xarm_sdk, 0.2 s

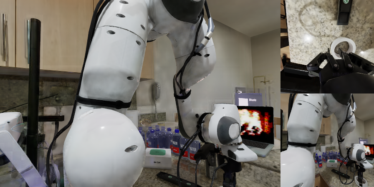R 460 -58 32, 0 0 -100, 98 22 0, 41. Camera -100 -254 406, 62 78 4, 78 -62 -3
arm.set_servo_cartesian([460.0, -58.0, 32.1, -179.9, 0.2, 102.6])
arm.set_gripper_position(393)

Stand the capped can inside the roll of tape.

arm.set_servo_cartesian([465.4, -48.9, 116.2, -180.0, 0.1, 102.3])
arm.set_gripper_position(522)
